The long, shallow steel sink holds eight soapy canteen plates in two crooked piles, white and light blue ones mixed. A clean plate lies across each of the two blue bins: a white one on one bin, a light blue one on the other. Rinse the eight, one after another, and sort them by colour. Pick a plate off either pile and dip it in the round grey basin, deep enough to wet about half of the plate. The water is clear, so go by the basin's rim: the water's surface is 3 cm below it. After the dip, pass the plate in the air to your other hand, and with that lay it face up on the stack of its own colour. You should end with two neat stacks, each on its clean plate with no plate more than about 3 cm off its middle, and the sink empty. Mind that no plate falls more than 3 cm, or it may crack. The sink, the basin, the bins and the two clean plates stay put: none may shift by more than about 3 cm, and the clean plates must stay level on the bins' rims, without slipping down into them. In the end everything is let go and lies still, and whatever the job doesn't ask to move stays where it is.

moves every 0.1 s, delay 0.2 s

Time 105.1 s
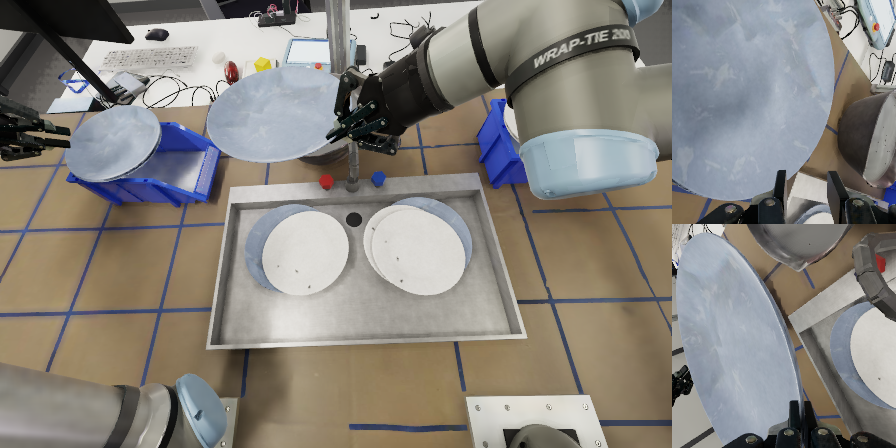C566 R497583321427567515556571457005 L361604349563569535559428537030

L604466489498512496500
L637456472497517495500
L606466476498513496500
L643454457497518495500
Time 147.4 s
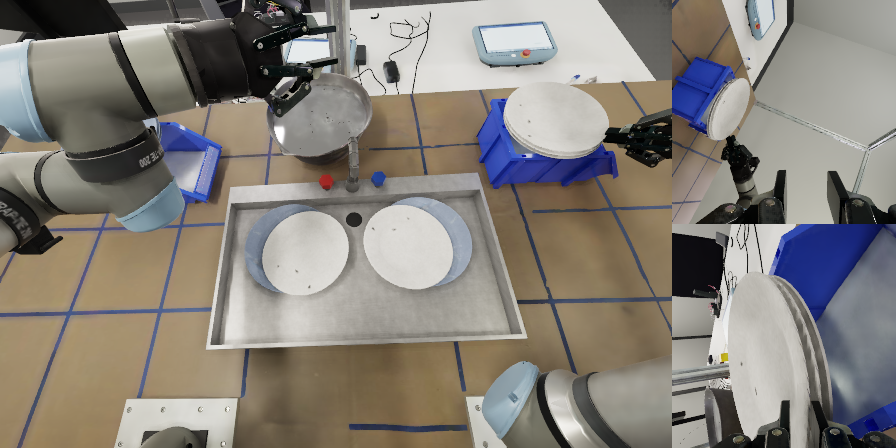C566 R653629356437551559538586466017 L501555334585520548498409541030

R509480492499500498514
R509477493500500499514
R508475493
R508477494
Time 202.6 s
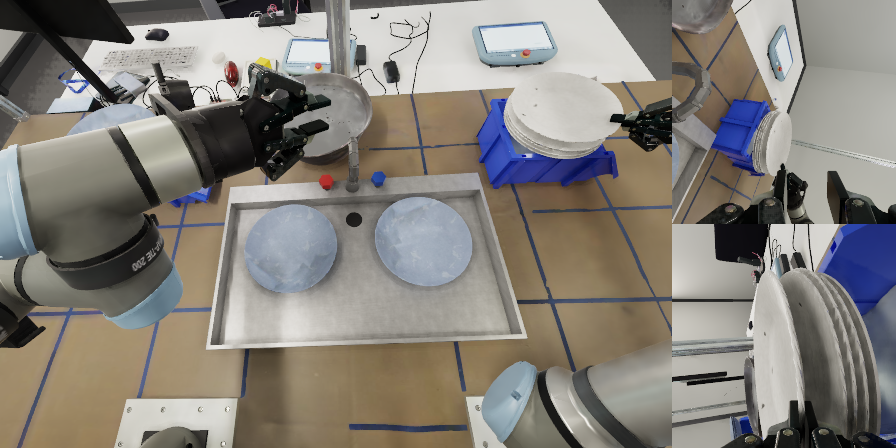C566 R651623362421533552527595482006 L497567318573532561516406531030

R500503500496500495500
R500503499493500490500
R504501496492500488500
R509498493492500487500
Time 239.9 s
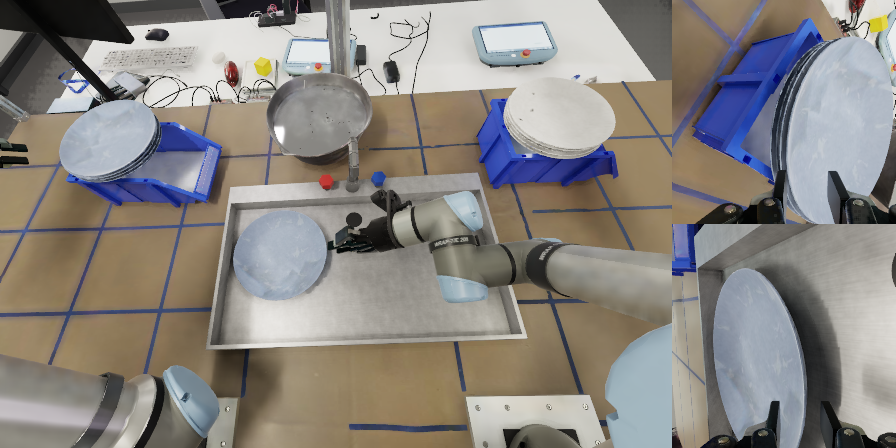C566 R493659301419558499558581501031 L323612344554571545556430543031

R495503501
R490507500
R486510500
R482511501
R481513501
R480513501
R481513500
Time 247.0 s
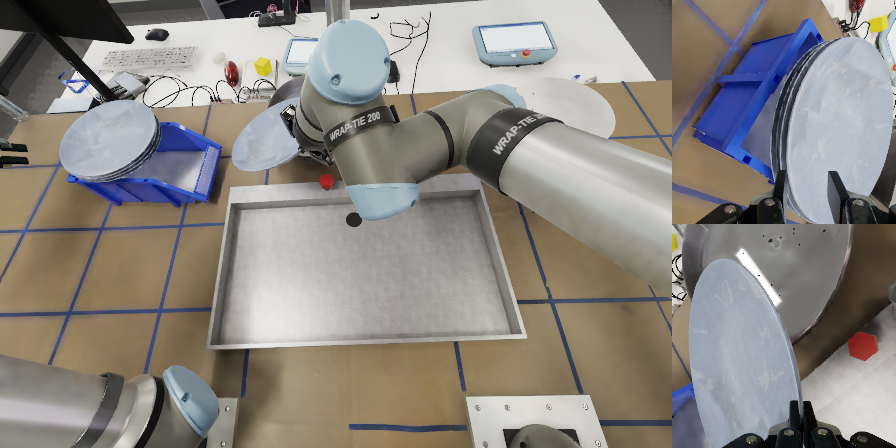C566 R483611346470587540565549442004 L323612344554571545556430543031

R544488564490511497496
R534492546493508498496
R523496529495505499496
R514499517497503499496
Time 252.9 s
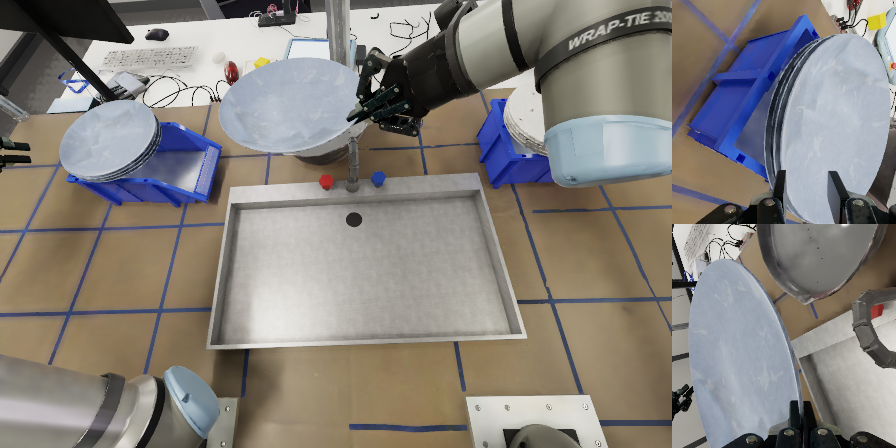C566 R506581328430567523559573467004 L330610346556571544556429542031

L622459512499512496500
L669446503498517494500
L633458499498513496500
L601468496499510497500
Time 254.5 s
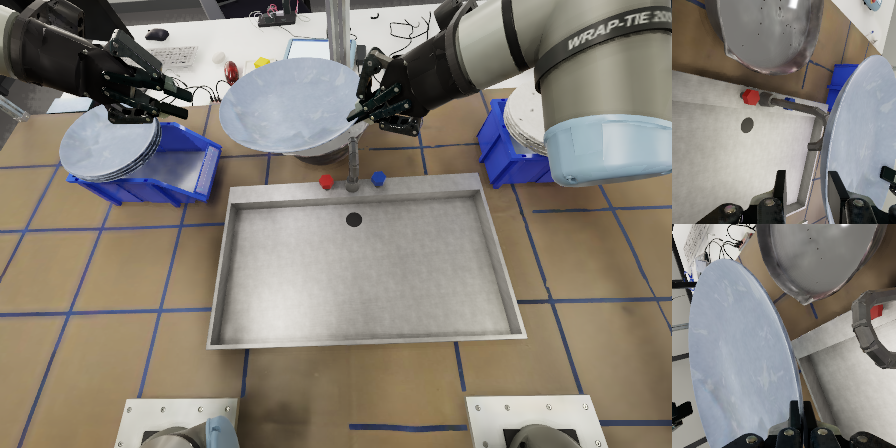C566 R506581328430567523559573467004 L444576333576564512560424523031

L506498496
L503499498
hold
hold
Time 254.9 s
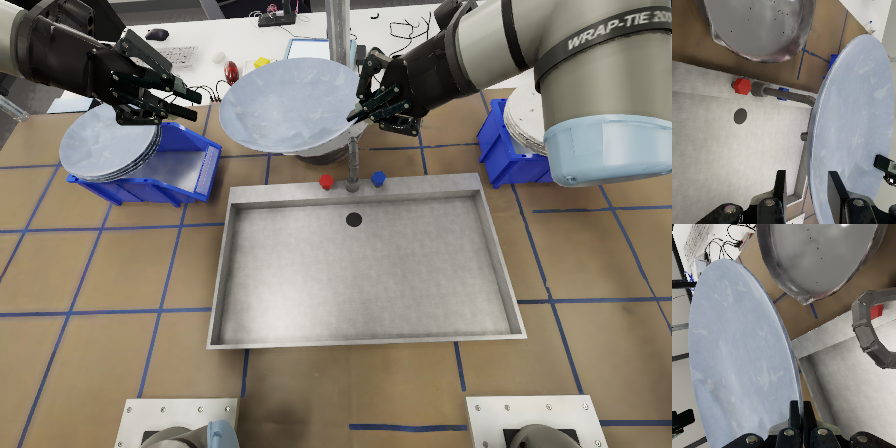C566 R506581328430567523559573467004 L447575331577563510560424523031

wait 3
L504504501
L509507502
L514510503500500501500
L517512503
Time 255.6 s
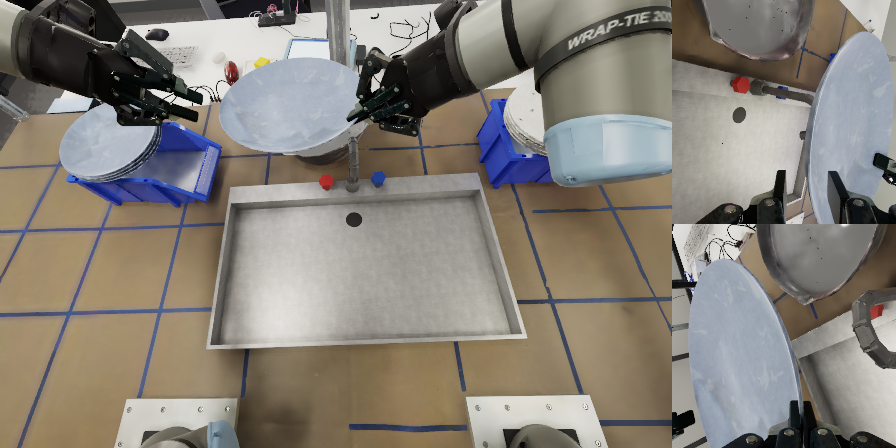C566 R506581328430567523559573467004 L447575331577563510560423523031

L519513504
L520514504499500501500
L518513504
L515512503
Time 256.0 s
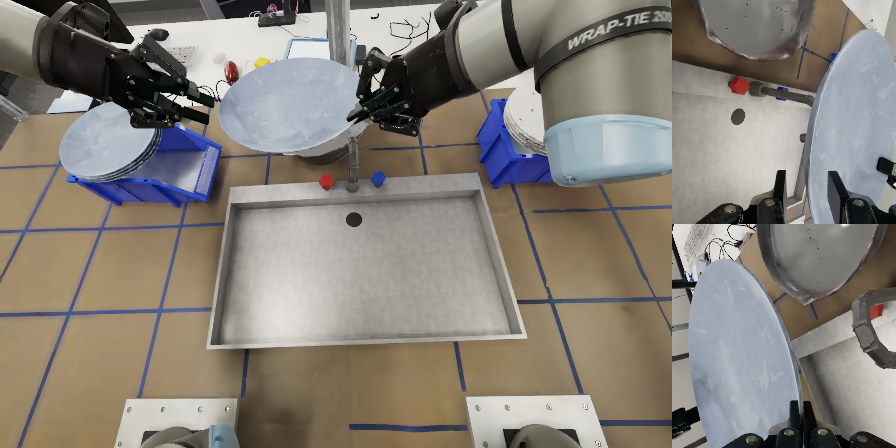C566 R506581328430567523559573467004 L451578331576564510561424523031

L512510502
L509508502500500501468
L507507501500500501469
L505505501500500501469
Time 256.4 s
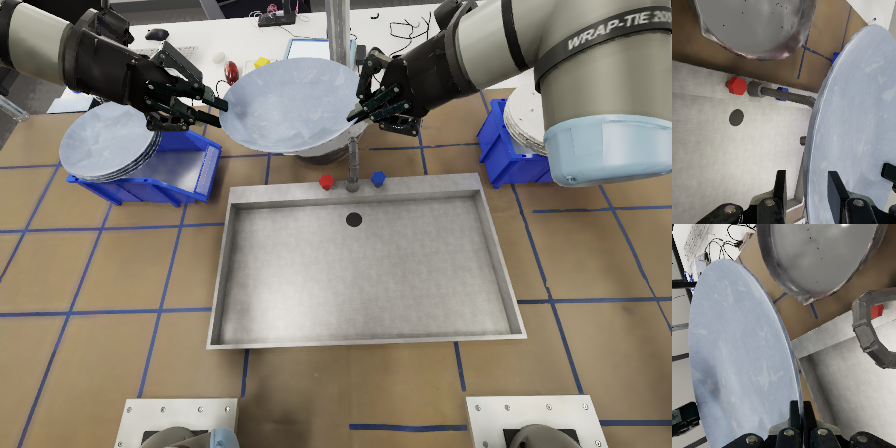C566 R506581328430567523559573467004 L455580332576564510561424523031

L503504501
L501502501500501500476
L501502501500500500492
L500501500500500500495
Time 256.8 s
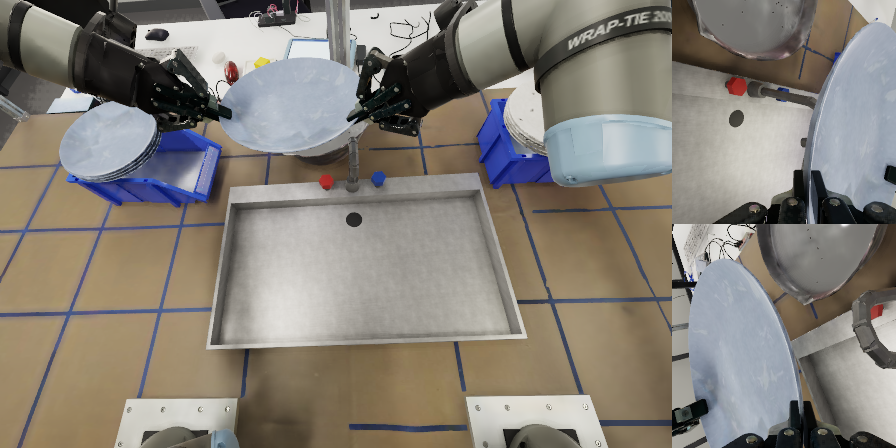C566 R506581328430567523559573467004 L456581332576565510562425523005

L500501500500500500495
R500499500500500501527 L500499500500500500495
R500497500500500501527 L500497500
R500497500500500501527 L500497500
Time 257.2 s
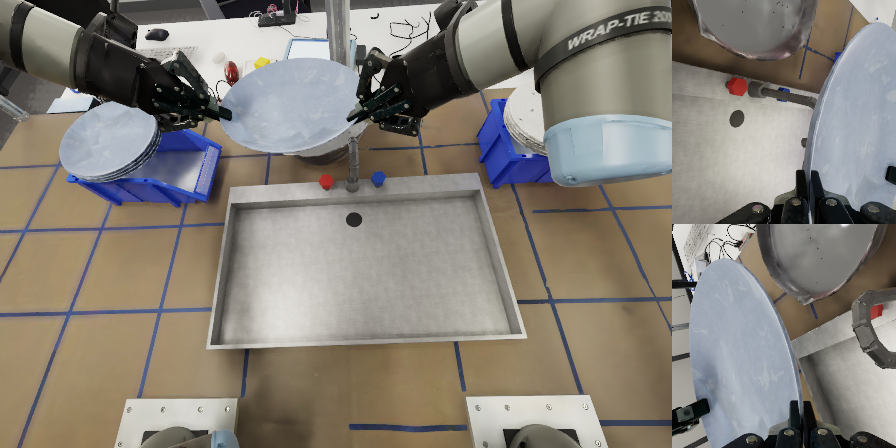C566 R506581328430567523559573467004 L456582332576565510562425523005

R499497500500500500527 L500497500
R502492500500500500516 L498494501
R503487500 L497492501
R505481499 L496489502
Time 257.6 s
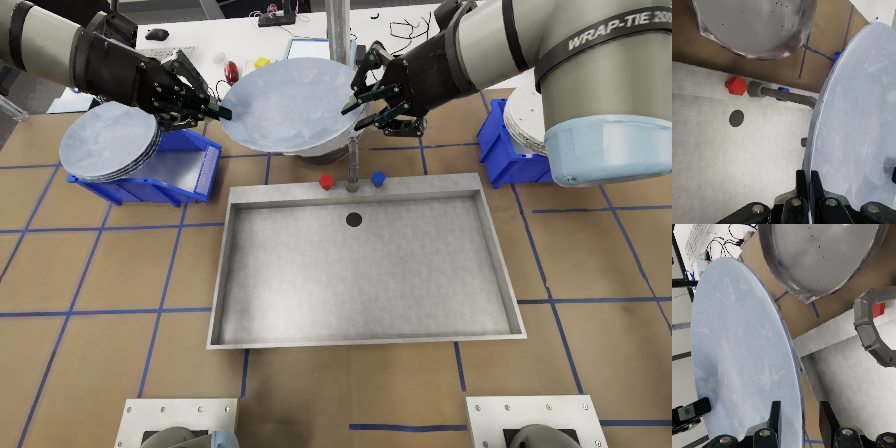C566 R505581328429567523559574467031 L456581332576565510562425523005

R506478499 L495488502
R506478499 L494488502
R506477499 L494488502
R506477499 L494488502
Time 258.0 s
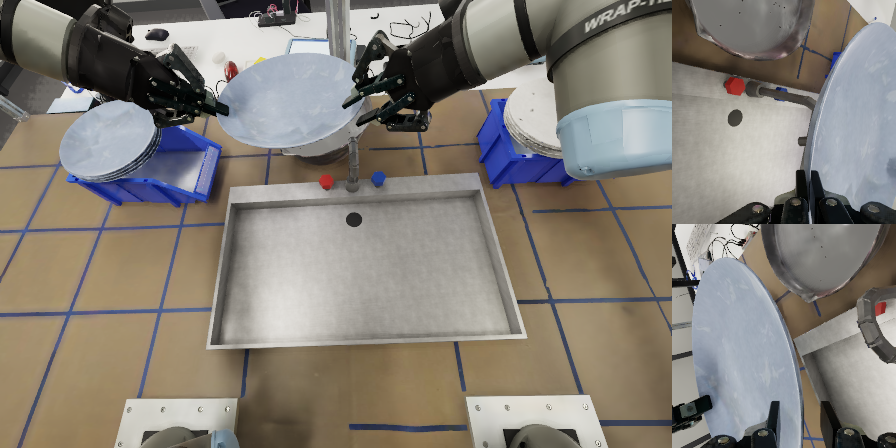C566 R506576327429567522559574467031 L456579333576565509562425523005

R506476499 L493487502
R506475499 L493487502
R506477499 L494488502
R505483500 L495491501
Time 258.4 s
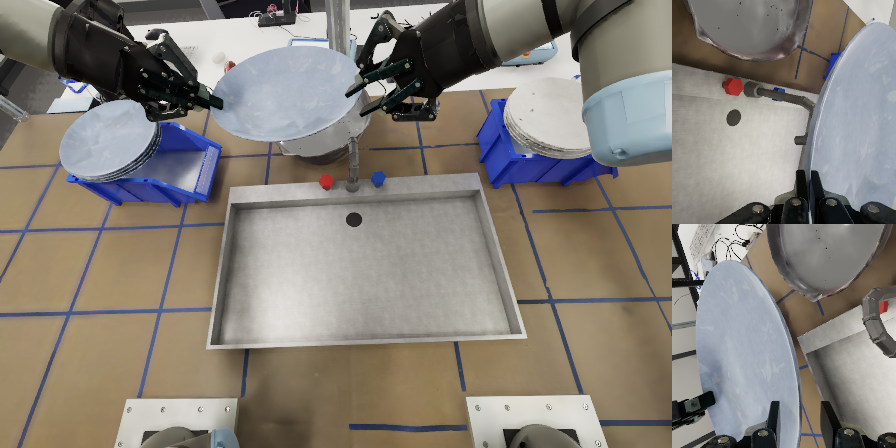C566 R507571327429567522559574467031 L454576333576565510562425523005

R503489500 L496494501
R502493500 L497497500
R501496500 L498499500
R501497500
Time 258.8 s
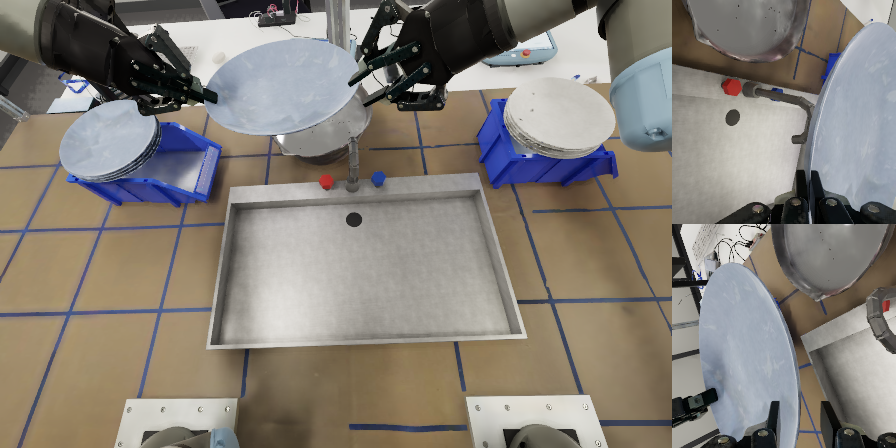C566 R508567327429567522559574467031 L453574333576565510562425523005

R501498501
hold
hold
hold
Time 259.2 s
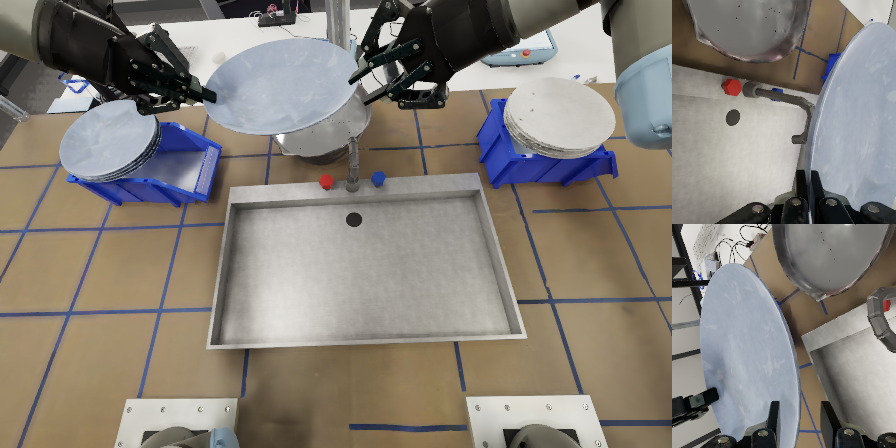C566 R508567327429567522559574467031 L453574333576565510562425523005

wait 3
L489503507500499500495
L456512525501495501495
L406526547502489503495
L412525544502490502495
L364539556503484504495
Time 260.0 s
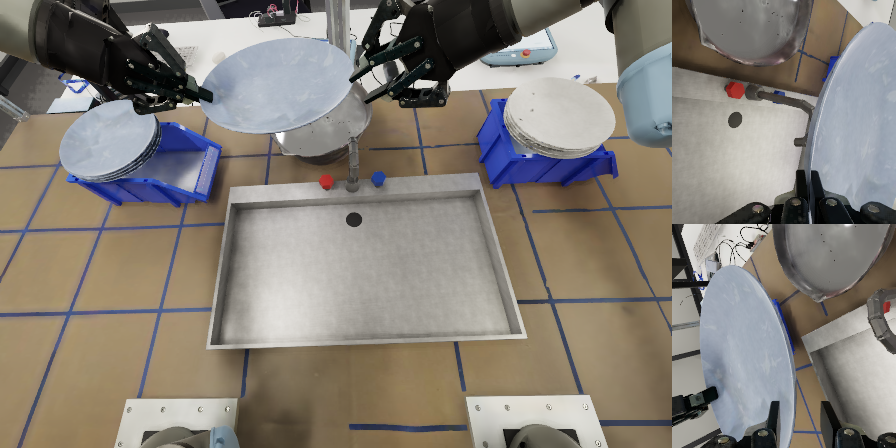C566 R509567327429567523559574467031 L447575336575565512561425524005

L391531541503488503495
L343546545503483505495
L375537532502487504495
L405528522502490503495
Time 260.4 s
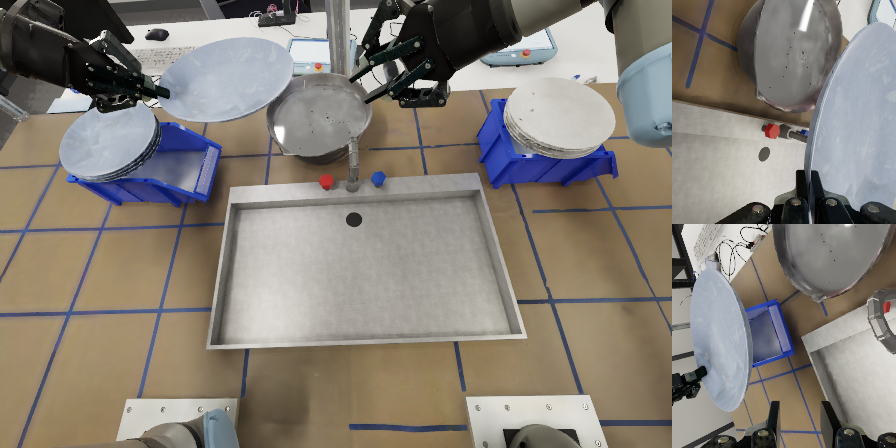C566 R509567327429567523559574467031 L419583348571567521561426529005

L367540518502486504495
L395532512502489503495
L346548507502484504495
L377539503502488503495
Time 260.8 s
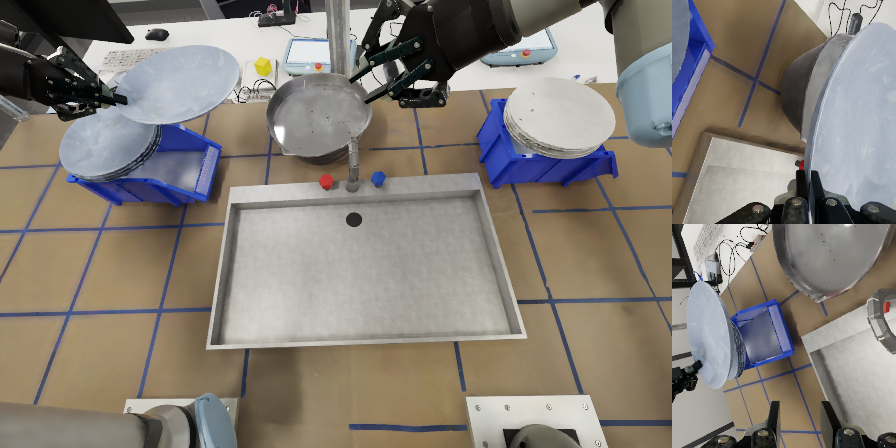C566 R509567327429567523559574467031 L390592354566569530559427534005

L349548493502485504495
L386537492501489504495
L378540484501488504495
L398535483501490503495
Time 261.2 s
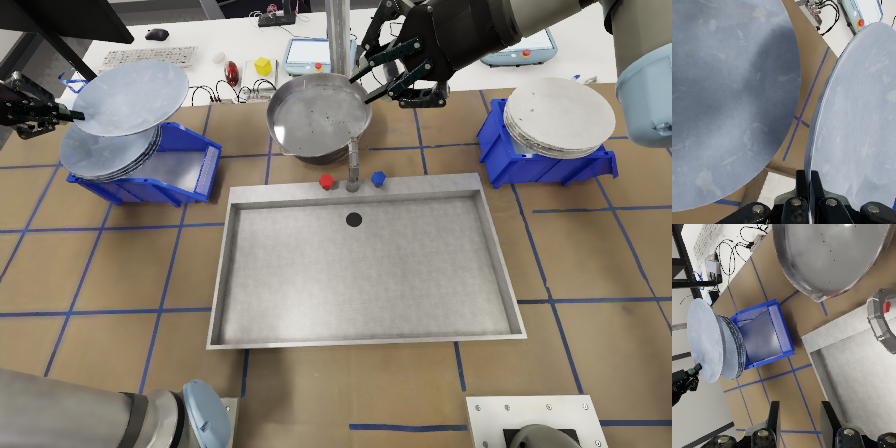C566 R509567327429567523559574467031 L357602354560570539557428540005

L424526486500493502495
L451518490500495502495
L473510494
L487505497
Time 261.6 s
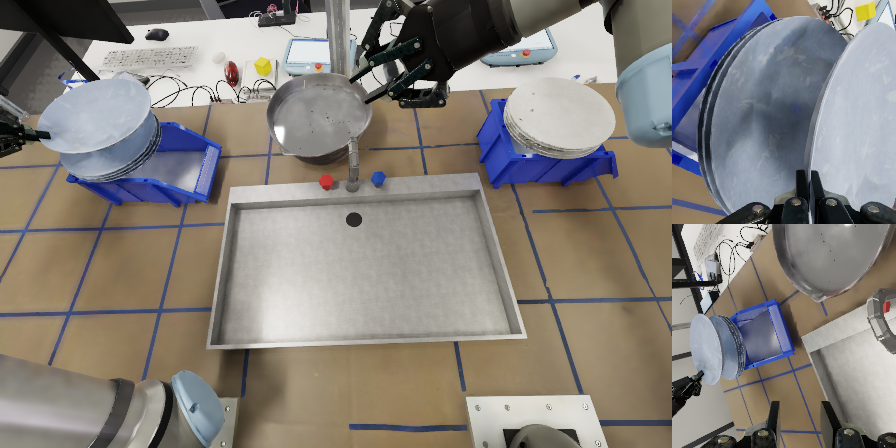C566 R509567327429567523559574467031 L335609351555571543556430544005

L494503499
L497502500
L499502500
hold
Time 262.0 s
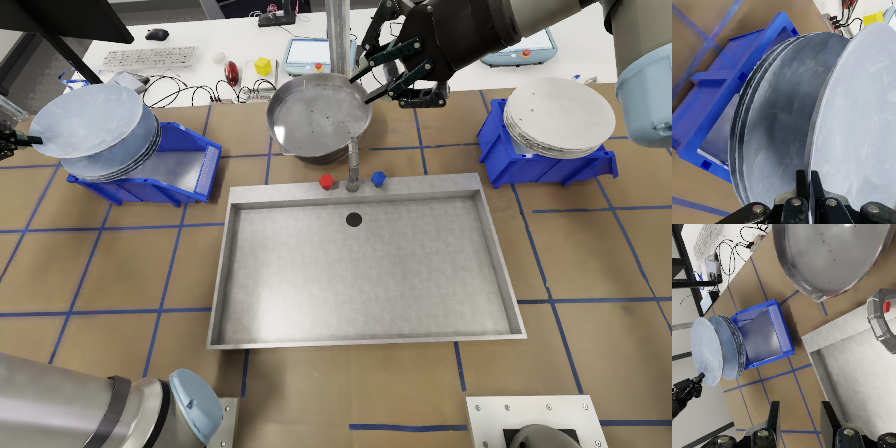C566 R509567327429567523559574467031 L332610350554572544556430545005

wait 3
L501506500
L501512501
L501517501
L501521501
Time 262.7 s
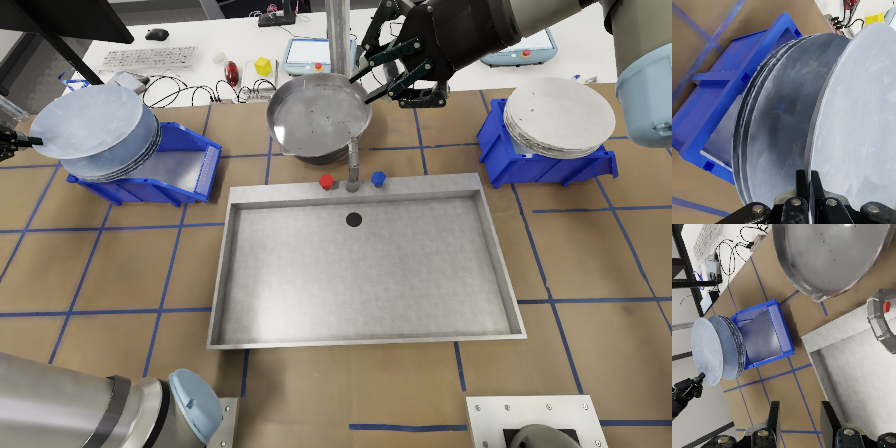C566 R509567327429567523559574467031 L331611350554572544556430545005

L501523501
L501519501
L501516500
L501511500500500499514
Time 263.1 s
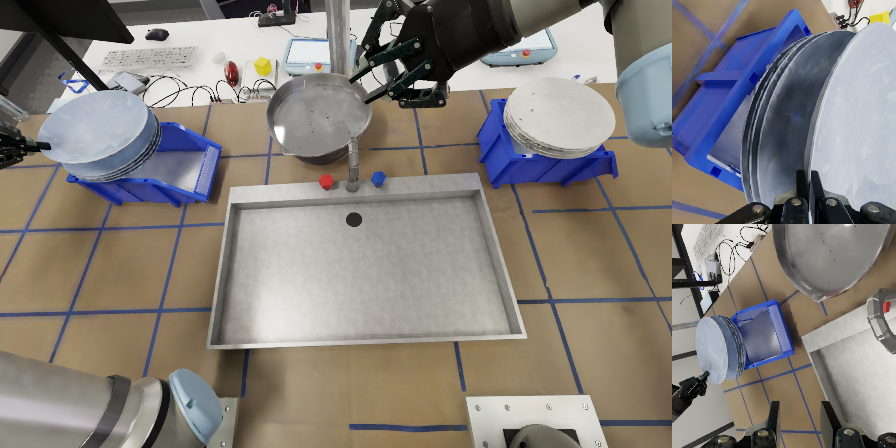C566 R509567327429567523559574467031 L332616350554572544556430545005

L500508500500500499509
L500505500500500500509
L500503500500500500509
L500502500500500500506
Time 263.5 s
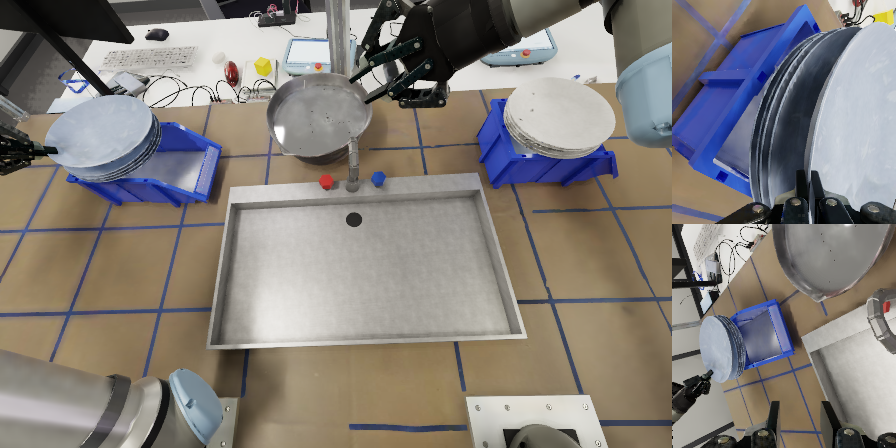C566 R509567327429567523559574467031 L332619350555571544556430545007

hold
L495499497
L491496493
L487494490
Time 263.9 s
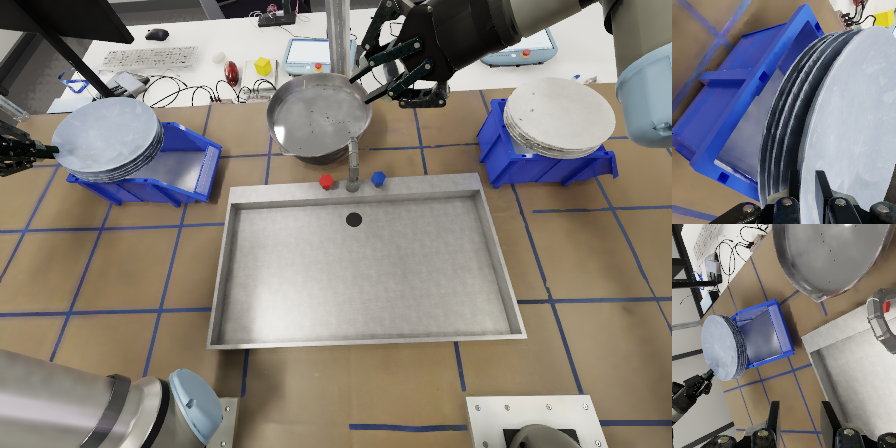C566 R509567327429567523559574467031 L332619350555572544556430545014

L483492487
L485493488
L486489489501500500517
L488485491501500500517
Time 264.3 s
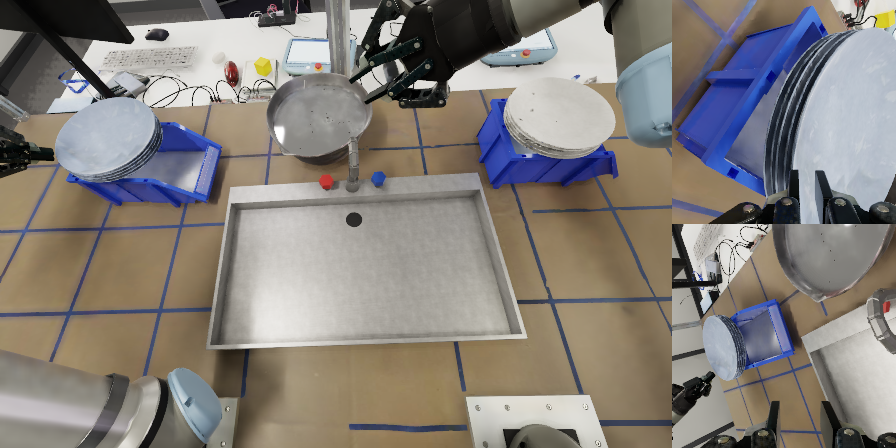C566 R509567327429567523559574467031 L329618348555571544555430545013

L489481491501500500517
L489478492500500501517
L489476492500500501511
L491479493
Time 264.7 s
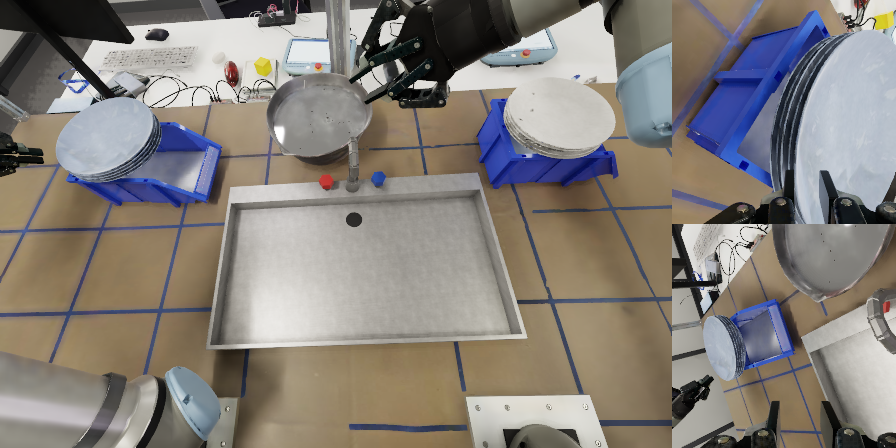C566 R509567327429567523559574467031 L326616345555571544555430545031

L491478493500500500519
L491478493500500500519
L490477492501500500519
L490476492501500500519
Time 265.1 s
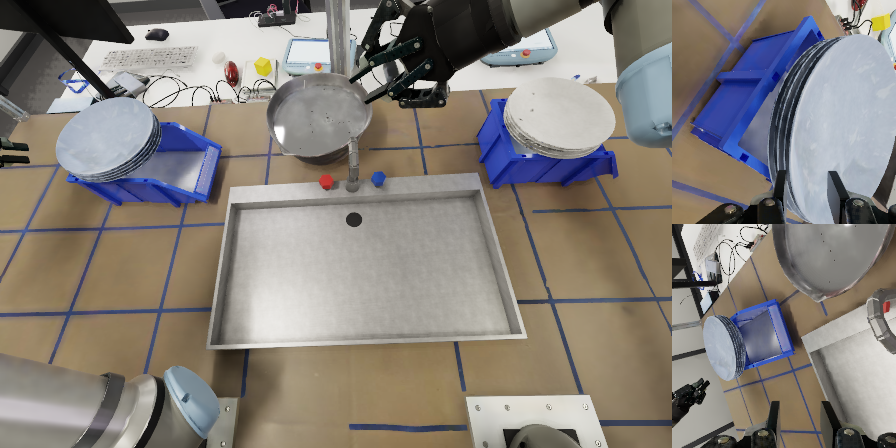C566 R509567327429567523559574467031 L324611344555571544555430545030

L490476492501500501513
L490475492
L490475492
L491477493
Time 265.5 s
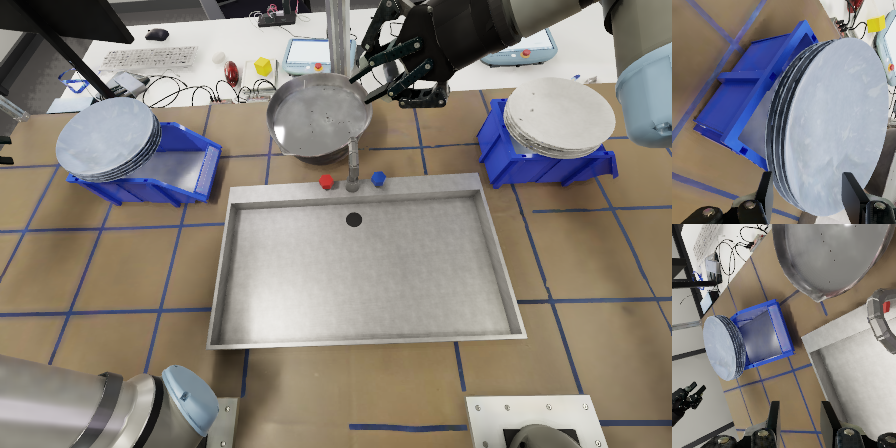C566 R509567327429567523559574467031 L321606342555571544555430545049

L493483494
L496488496
L498492498
L499494499
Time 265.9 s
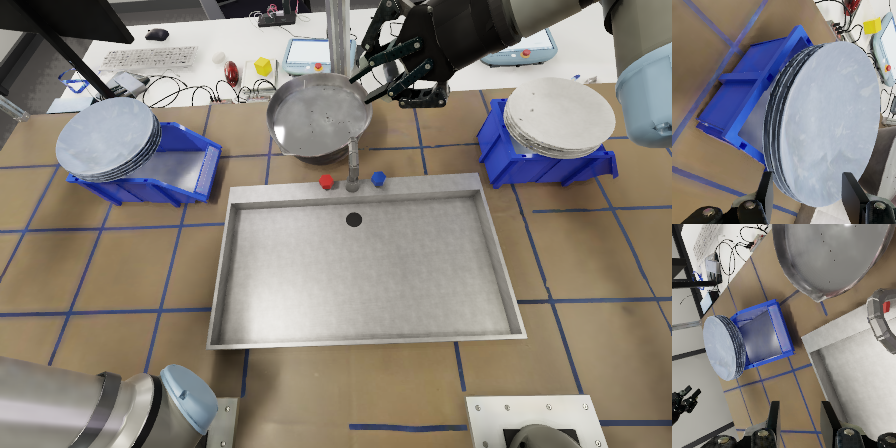C566 R509567327429567523559574467031 L319602340554571544555430545049

L499496499
L500496500
L500497500
L500498500
